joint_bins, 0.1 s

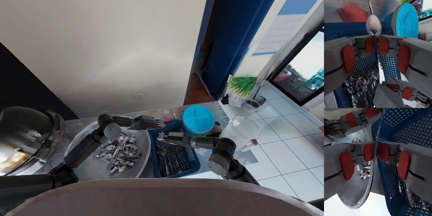R joints -103 106 -145 112 -11 -70 -126, 392 12 183, 38 61 -69, -5 -73 -68, 6. L joints -101 -104 132 -88 -13 61 -45, 492 -4 175, 34 -63 -70, -8 -76 64, 11. Torso joints 217. Base. Head 0 50. Camera 78 0 881, 63 0 -77, 0 -100 0

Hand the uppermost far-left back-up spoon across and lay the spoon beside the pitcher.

128 129 127 128 126 128 128 16 128 128 128 128 128 128 128 27 128 128 128 128 128 128
